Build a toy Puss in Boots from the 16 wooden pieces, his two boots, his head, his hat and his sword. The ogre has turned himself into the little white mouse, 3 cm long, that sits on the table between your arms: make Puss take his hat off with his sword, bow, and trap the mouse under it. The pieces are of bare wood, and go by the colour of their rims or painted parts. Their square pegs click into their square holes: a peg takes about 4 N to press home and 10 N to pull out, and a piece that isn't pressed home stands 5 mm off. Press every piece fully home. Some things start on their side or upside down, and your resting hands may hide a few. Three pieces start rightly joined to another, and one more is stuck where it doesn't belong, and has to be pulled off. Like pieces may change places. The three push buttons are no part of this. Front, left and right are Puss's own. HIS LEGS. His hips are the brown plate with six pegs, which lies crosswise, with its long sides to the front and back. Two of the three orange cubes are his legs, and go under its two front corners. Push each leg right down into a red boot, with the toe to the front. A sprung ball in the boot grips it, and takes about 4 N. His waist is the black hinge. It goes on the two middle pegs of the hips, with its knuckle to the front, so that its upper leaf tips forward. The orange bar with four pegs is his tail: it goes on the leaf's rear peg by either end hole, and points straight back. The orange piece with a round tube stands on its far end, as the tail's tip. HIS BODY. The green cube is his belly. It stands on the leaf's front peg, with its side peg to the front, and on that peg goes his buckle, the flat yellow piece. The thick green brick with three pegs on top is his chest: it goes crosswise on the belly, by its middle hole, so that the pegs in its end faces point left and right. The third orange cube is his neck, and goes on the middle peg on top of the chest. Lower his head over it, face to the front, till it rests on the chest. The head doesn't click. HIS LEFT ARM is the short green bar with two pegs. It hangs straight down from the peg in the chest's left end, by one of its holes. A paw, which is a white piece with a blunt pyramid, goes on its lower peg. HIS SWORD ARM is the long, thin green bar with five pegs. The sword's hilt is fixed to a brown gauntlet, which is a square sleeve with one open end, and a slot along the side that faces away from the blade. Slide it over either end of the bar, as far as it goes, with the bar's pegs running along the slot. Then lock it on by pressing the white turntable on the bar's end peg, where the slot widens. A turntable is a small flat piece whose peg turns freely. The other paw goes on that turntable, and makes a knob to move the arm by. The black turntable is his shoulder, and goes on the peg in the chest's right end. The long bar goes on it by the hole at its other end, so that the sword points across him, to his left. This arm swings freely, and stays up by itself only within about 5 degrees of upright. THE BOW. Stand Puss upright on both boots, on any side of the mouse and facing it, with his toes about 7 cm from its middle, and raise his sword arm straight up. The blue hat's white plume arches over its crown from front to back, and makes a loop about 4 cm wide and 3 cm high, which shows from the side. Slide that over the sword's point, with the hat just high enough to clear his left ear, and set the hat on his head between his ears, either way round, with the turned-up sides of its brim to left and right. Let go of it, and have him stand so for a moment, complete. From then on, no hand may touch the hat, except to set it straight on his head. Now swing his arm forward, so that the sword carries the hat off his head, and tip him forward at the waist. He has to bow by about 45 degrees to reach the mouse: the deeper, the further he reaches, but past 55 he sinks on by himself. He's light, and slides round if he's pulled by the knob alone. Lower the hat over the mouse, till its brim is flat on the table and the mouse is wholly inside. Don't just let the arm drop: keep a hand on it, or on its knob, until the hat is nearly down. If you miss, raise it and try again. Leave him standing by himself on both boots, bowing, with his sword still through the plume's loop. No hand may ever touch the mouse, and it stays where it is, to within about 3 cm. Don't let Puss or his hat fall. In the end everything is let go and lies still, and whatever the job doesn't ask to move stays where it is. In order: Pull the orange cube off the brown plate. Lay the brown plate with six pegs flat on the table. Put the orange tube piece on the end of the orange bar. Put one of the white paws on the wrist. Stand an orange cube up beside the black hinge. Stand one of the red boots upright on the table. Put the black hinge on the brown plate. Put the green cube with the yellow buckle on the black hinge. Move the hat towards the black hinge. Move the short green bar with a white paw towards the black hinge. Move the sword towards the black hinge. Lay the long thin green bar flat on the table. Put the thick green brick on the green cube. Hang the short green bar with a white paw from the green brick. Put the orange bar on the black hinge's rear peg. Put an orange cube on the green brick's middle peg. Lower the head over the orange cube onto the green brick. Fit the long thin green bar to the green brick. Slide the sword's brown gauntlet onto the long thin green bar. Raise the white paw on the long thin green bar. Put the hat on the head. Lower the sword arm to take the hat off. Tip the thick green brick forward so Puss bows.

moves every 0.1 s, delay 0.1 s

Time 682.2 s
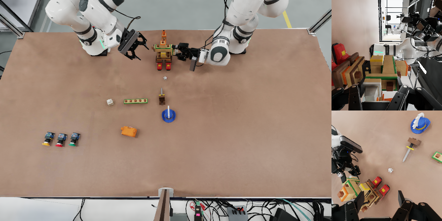C571 R465678394554584499430544444072e356562458 L504698423403501525499400499063e595580415

R497515448513523508500
R497517447513523508500
R497517446513523507500
R497518445513523507500
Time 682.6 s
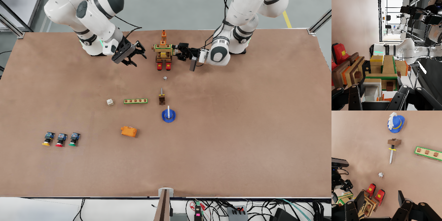C571 R461681382548588498416545469072e361562455 L504698423403501525499400499063e595580415

R497518444513524507500
R496518444513524507500
R496518443512524507500
R496518443512524507500
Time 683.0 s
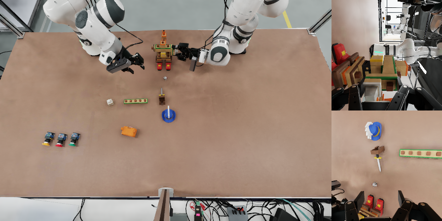C571 R458684370542591498409542497072e368562448 L504698423403501525499400499063e595580415

R496519443511524507500
R495519443511524507500
R495520443510524507500
R495521443510524507500
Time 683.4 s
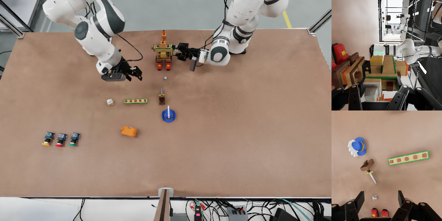C571 R454687357535594498409535524072e374564441 L504698423403501525499400499063e595580415

R495521443510525507500
R495522444509525507500
R494522443509525507500
R494523444508525507500
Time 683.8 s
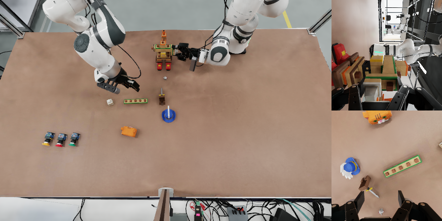C571 R451690344529596498418526551072e379567433 L504698423403501525499400499063e595580415

R494523444508525507500
R494524444508525507500
R494524445507525507500
R494525445506525507500
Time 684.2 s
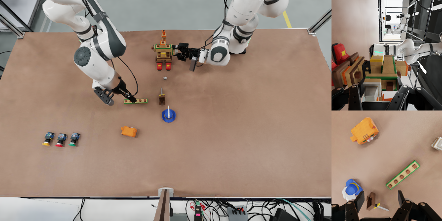C571 R447694332523597499433517573072e385571425 L504698423403501525499400499063e595580415

R494526446506525507500
R495526447506525508500
R495526447505525508500
R495526448505525508500
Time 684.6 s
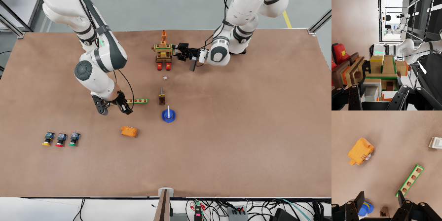C571 R444697319517599499455508589072e391577417 L504698423403501525499400499063e595580415

R496527449504525508500
R496527451504524508500
R497528454503524508500
R498527458502522508500
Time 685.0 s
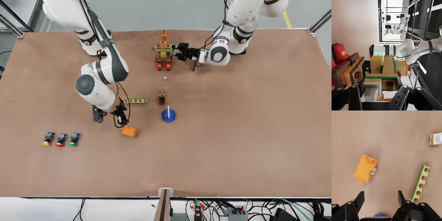C571 R441701308511599500481502598072e396584411 L504698423403501525499400499063e595580415

R499525466501517507500
R500523471501515506500
R500522475501513506500
R500520477501512505500
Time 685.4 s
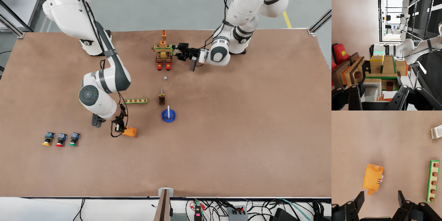C571 R440704301506600500500500600072e399590406 L504698423403501525499400499063e595580415

R500520479501510505500
R501519483501507504500
R502520485501508504500
R502520486501510505500
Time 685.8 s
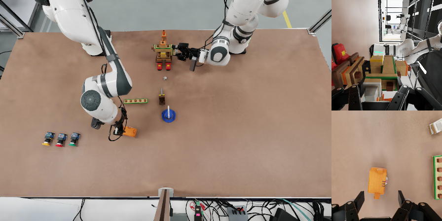C571 R439705298503600500510500599072e401593404 L504698423403501525499400499063e595580415

R501521485500512505500
R502521486500511505500
R502520488500507504500
R502519490500503504500
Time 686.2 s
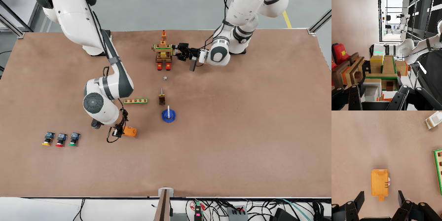C571 R439707296501600500522500597072e403595403 L504698423403501525499400499063e595580415

R502517491
R502516492
R502515493
R501515493
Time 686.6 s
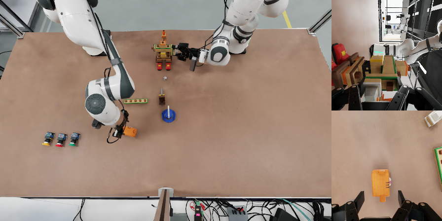C571 R439707296500600500524500597072e404597402 L504698423403501525499400499063e595580415

R501514494
R501512495
R501508497
R501502499
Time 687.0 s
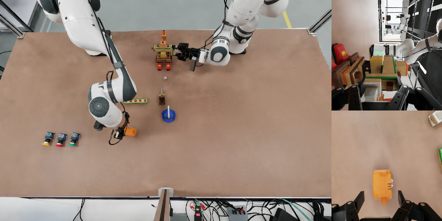C571 R439711294497600500523501597072e405600401 L504698423403501525499400499063e595580415

R500498500
R500496501
R500496502
R500497503
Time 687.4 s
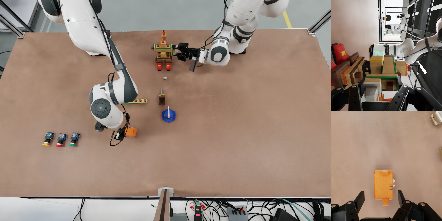C571 R439711293497600499523501597072e406601400 L504698423403501525499400499063e595580415

R500498504
R500498504
R500498504
R500498504
R500499504
R500499504
R500500503
R500500503
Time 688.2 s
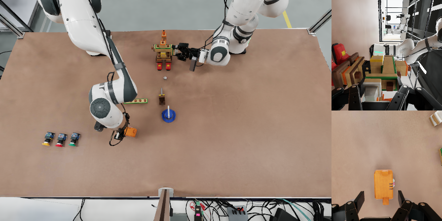C571 R439711294497600500523501597072e405601400 L504698423403501525499400499063e595580415

R501501502
R502501501
R502501500
R502501499
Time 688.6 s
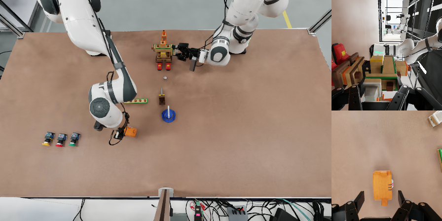C571 R439711294497600500523500597072e405600401 L504698423403501525499400499063e595580415

R502501499
R501500498
R501500498
R502515498
R502530497
R502536496
R500540494
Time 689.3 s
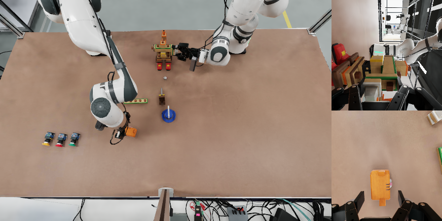C571 R440714296498600501523500597072e406601400 L504698423403501525499400499063e595580415

R499539492
R499532491
R499525490
R500518490
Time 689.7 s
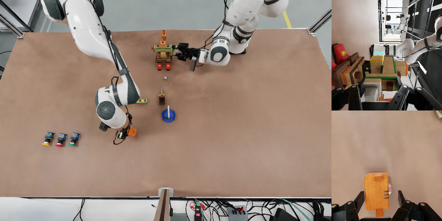C571 R440724296497600501524500597072e407605399 L504698423403501525499400499063e595580415

R500513490
R501510490
R501509489
R501509489
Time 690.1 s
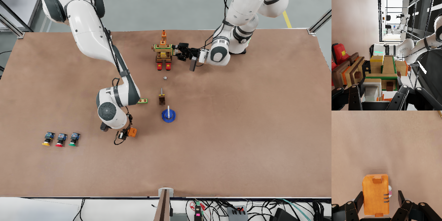C571 R440725297498600501524500597072e407606398 L504698423403501525499400499063e595580415

R501509489
R501508489499499499460
R501508489499499499460
R500508490499498499460
R500506492499498500460
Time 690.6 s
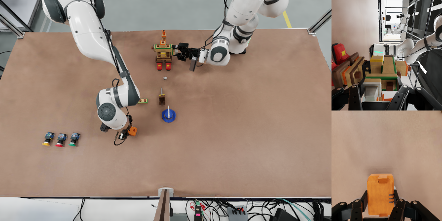C571 R440726295499600500524500597051e407606398 L504698423403501525499400499063e595580415

R500506495499499500460
R500506497499499501460
R500506498500500501460
R500506498
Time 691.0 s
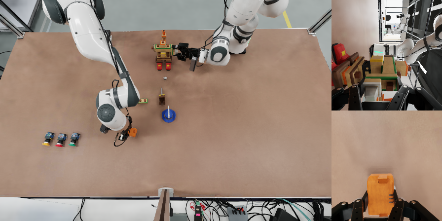C571 R440726294499600500523500597050e407607397 L504698423403501525499400499063e595580415

R500506499
R499506500
R499506500
R499500500
R499494500
R499470501
R498446501
